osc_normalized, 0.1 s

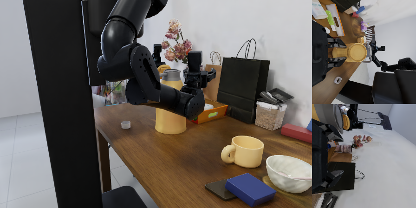R 303 -161 296, 74 64 23, 65 -76 2, 93. L 285 125 233, -31 -90 -30, -94 34 -6, 33. Camera -338 -868 429, 48 82 -29, 86 -51 0

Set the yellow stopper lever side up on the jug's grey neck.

[-0.021, 0.024, 0.044, 0.018, -0.034, 0.063, -0.73, -0.003, -0.083, 0.058, -0.058, 0.033, 0.013, 1.00]
